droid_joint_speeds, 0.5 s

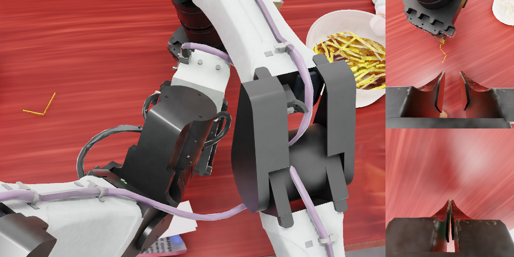R joints 16 148 142 -78 18 66, 490 -69 45, 18 -27 -95, -78 -63 3, 1. L joints -37 103 46 30 -15 -6, 397 -52 67, 85 -30 -43, -34 -94 -1, 28. Camera -1 2 690, 53 -7 -84, -3 -100 6

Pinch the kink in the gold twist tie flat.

[0.00, 0.02, 0.03, -0.03, 0.00, -0.01, 1.00, -0.01, 0.04, -0.01, 0.09, -0.01, 0.00, 0.68]
